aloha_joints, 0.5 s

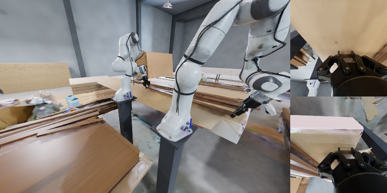R joints -56 23 19 -132 18 136 -144, 399 -547 362, 1 43 -90, -100 1 -1, 49. L joints 52 20 -29 -142 -25 146 137, 417 429 357, 0 -43 -90, 100 -2 1, 49. Camera -492 -571 737, 61 71 -36, 76 -65 1
[0.912, 0.342, -0.504, -2.473, -0.443, 2.548, 2.385, 0.55, -0.979, 0.394, 0.331, -2.307, 0.321, 2.377, -2.506, 0.55]

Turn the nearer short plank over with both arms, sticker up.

[0.904, 0.374, -0.496, -2.462, -0.427, 2.566, 2.377, 0.23, -0.972, 0.420, 0.326, -2.305, 0.318, 2.406, -2.496, 0.22]
